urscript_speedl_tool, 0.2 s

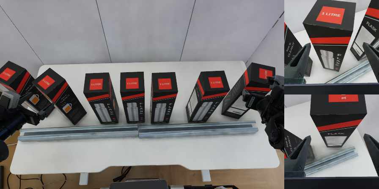R 409 605 333, 25 56 79, 95 -1 -30, 96. L -372 603 316, 37 34 87, 92 1 -40, 96. Camera 891, -1 87 49, 100 1 0

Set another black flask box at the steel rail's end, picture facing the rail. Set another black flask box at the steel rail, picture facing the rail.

speedl(in_tool([0.011, 0.001, -0.004, 0.00, -0.11, -0.02]), a=5) # right
rq_move(0) # right
speedl(in_tool([-0.046, -0.038, 0.002, -0.48, 0.15, 0.14]), a=5) # left
rq_move(0) # left
